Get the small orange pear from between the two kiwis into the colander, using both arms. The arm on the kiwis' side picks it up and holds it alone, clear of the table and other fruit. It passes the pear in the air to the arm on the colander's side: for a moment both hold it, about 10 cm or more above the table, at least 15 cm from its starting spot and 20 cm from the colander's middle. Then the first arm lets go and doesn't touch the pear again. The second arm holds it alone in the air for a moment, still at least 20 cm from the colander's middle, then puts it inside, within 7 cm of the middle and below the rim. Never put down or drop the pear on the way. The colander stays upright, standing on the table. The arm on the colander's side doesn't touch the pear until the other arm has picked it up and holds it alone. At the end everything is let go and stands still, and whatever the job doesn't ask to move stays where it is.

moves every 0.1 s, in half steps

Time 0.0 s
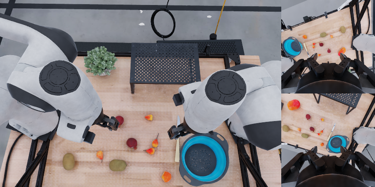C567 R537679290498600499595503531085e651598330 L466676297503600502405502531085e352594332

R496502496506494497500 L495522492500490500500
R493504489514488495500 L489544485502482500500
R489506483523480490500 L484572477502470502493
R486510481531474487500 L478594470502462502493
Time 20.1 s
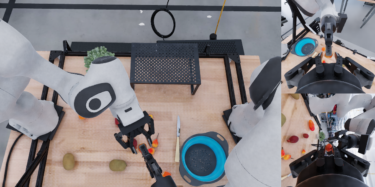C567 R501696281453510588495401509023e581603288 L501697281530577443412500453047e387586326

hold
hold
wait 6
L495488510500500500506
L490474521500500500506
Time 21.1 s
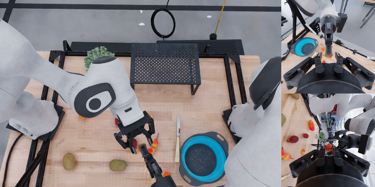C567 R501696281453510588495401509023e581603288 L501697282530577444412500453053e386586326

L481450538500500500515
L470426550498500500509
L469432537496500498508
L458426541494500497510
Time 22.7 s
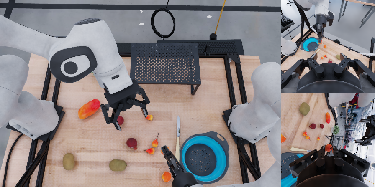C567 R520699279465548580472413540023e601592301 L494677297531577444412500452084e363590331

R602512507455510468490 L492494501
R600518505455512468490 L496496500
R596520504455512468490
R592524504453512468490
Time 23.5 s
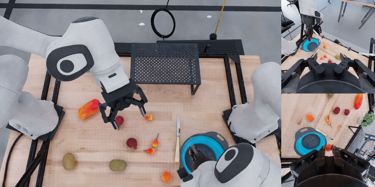C567 R547707279496587549452455575023e626589317 L492676297531576443412500452084e361590331

R579548491453512466490 L504502498
R573556490453512466490 L504502498
R567560490453512466490 L504502498
R559570489457512468490 L504502498
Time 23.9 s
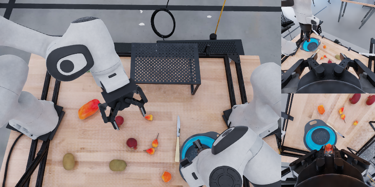C567 R556714279511594531450478584023e629590322 L492676297531576443412500452084e361590331

R553574489460512472490 L504502498
R541560487472510479490 L504502498
R531556487483508485490 L504502498
R519552484491508489490 L504502498
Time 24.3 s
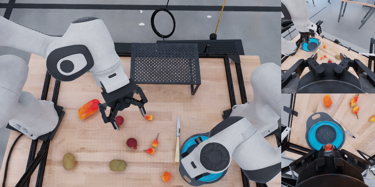C567 R562725280520597516450496587023e627590324 L492676297531576443412500452084e361590331

R514552481495506492490 L504502500
R510550481497506492490 L504500500
R510546483497506490490 L504498500
R508540483497508490490 L504498500
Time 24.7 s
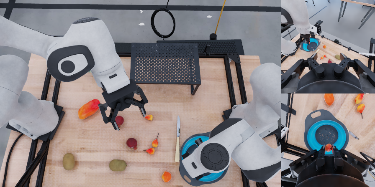C567 R563730280520597515450497586023e623589322 L492676297531577443412500452084e361590331

R505536484497508490490
R505532484499508492490
R505532484499508492490
R505530484499508492490
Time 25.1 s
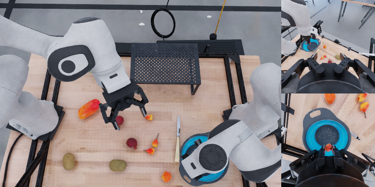C567 R564733280521597515450498587023e620589319 L493676297531577443412500452084e362590331

R505526486499508492490
R505520486499508492490
R505516486499508492490
R503514484499508494490
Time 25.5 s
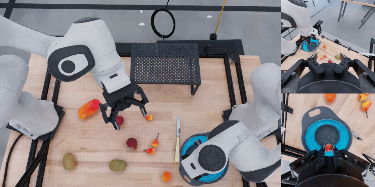C567 R564735280521597515450498587023e618589318 L493676297531577443412500452084e362590331

R503512484499508494490
R503512484499508494490
R501510488499506494490
R499508492499504494490
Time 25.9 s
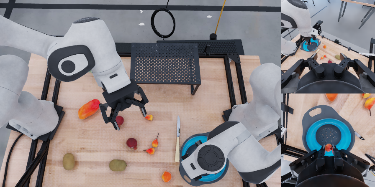C567 R565736279523596513452499588023e617589318 L493676297531577443412500452084e362590331

R495504494
R493500493
R494498496
R498496498
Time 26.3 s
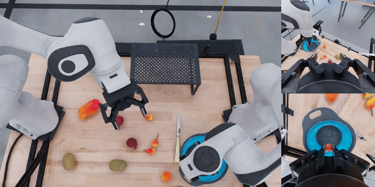C567 R564737278525596513453500588023e614589316 L493676297531577443412500452084e362590331

R502496500
R504496502
R504496502
R504496502
R504496502
R504496502
R504496502
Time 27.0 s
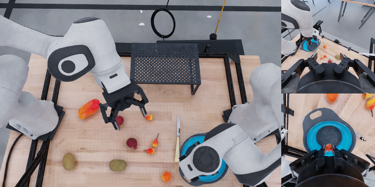C567 R564737278525596513453501588023e614589316 L493676297531577443412500452084e362590331

R504496502
R504496502
R502496502
R502496502
R502496500
R502496500
R502496500
hold
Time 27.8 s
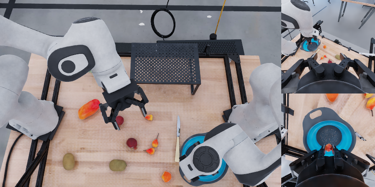C567 R564737278525596513453501588023e614589316 L493676297531577444412500452084e362590331

hold
hold
hold
hold
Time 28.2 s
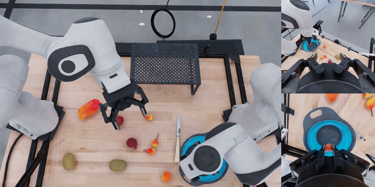C567 R565736278525596513453501588023e615589317 L493676297531577444412500452084e362590331

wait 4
R498506500
R498512500
R496518500
R496524500
R494526499
R494530499
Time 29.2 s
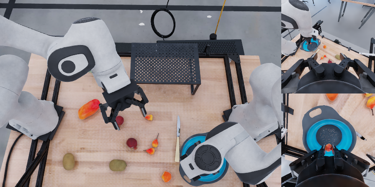C567 R565737278525596512453501588023e615589317 L493676297531577444412500452084e362590331

R494534497
R492538497
R492542497
R492544497
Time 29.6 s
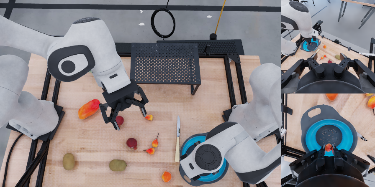C567 R565739279524596512453501588023e613589315 L493676297531577444412500452084e362590331

R492546497
R492544497
R492540497
R492538497
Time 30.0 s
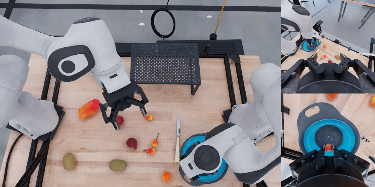C567 R565742279524596512453501588023e610589313 L493676297531577444412500452084e362590331

R490540497
R490540495
R490542495
R490544497
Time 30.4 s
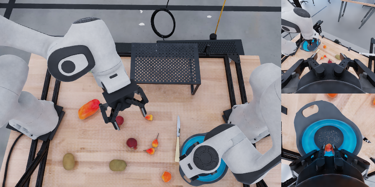C567 R565744279524596512453501588023e608590312 L493676297531577444412500452084e362590331

R490544495
R490544495
R490540495
R488540495
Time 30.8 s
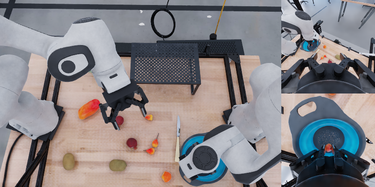C567 R565747279524596512453501588023e604590309 L493676297531577444412500452084e362590331

R488540495
R487542493
R487544493
R487546493
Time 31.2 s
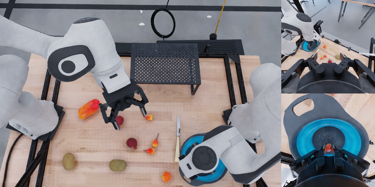C567 R565750279524596512453501588023e602591307 L493676297531577444412500452084e362590331

R487546493
R487546493
R487542493
R489536493
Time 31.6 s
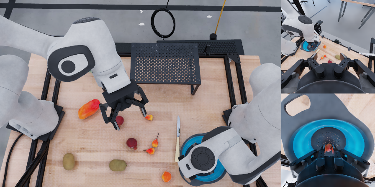C567 R565752279524596512453501588023e599592305 L493676297531577444412500452084e362590331

R489530493
R489526493
R489524493
R489524493
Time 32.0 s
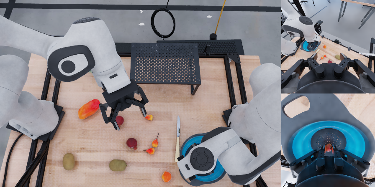C567 R564753279524596512453501588023e598592304 L493676297531577444412500452084e362590331

R492524495
R498522498
R502518502
R500500500500500500490
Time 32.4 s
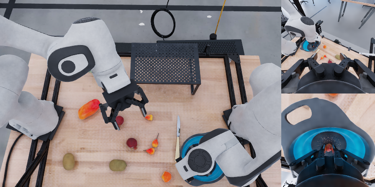C567 R563754278524596512453501588023e596593303 L493676297531577444412500452084e362590331

R500500500
R500498500
R500496500
R502494502
R502492502
R502492502
R504492502500500500522
R506494504500500500522
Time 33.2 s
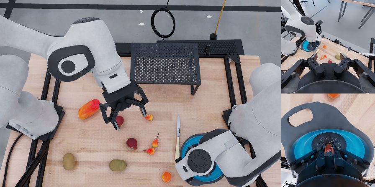C567 R562754277523597512453501588027e596593303 L493676297531577444412500452084e362590331

R508494505500500500522
R508494505500500500514
R508494505
R508494505
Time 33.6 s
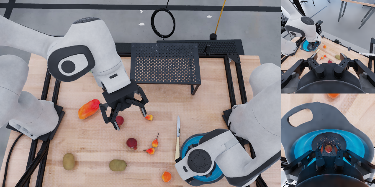C567 R562754277523597512453501588045e596593303 L493676297531577444412500452084e362590331

R508494505
R506494504
R504492502
R502492502
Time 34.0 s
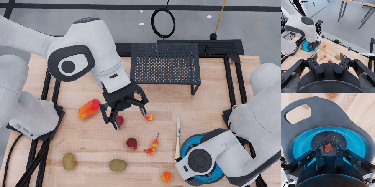C567 R563754278524596512453501588045e596593303 L493676297531577444412500452084e362590331

R500492500
R496474498
R492456497
R486426495500500500511
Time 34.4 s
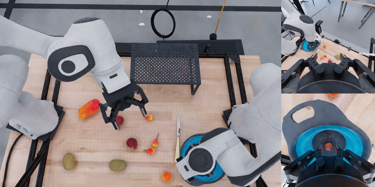C567 R563751278524596512453501588045e598592305 L493676297531577444412500452084e362590331

R481402492500500500511
R475384492500500502525
R472376496502500504515
R472376500502502504527
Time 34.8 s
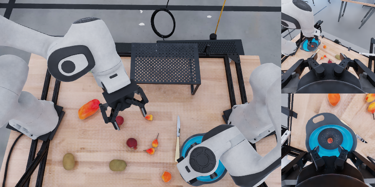C567 R562735275526596510452504588071e614589316 L493676297531577444412500452084e362590331

R473378506503502506515
R477416508505502506513
R479454510505502506500
R481486512508502505500
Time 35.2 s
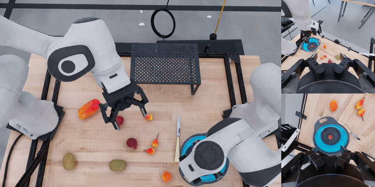C567 R561721274525597508451505587085e625590324 L493676297531577444412500452084e362590331

R483504515510504503500
R483508515510504501500
R483508515510504501500
R485508511508502501500
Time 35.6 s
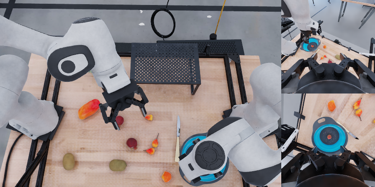C567 R561721276523597510452503588085e626590325 L493676297531577444412500452084e362590331

R488508505
R490508499
R492506495
R492502495
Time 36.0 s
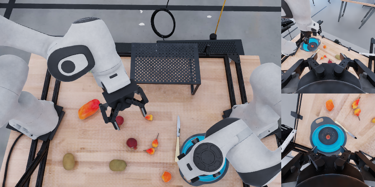C567 R560722277524596512452500588085e625590323 L493676297531577444412500452084e362590331

R494500496
R496500498
hold
hold
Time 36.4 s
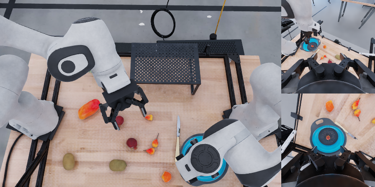C567 R559722276524596513453500588085e623589322 L493676297531577444412500452084e362590331

hold
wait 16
R502496500
hold
hold
